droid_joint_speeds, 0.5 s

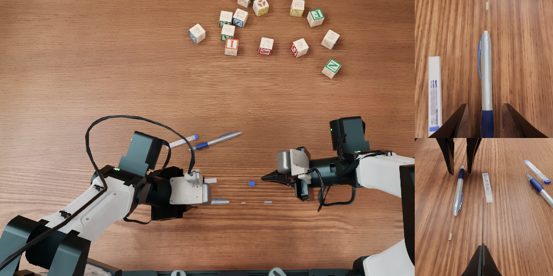R joints 6 98 30 -10 -65 -78, 218 -79 59, 0 90 -43, 100 -1 -1, 0. L joints -21 84 27 -20 36 66, 180 82 29, -2 -62 -78, -100 0 3, 29. Camera 30 54 898, 32 -1 -95, -1 -100 0

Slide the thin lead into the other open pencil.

[0.00, 0.00, 0.00, 0.00, 0.00, 0.00, 1.00, 0.00, 0.00, 0.00, 0.00, 0.00, 0.00, 0.67]
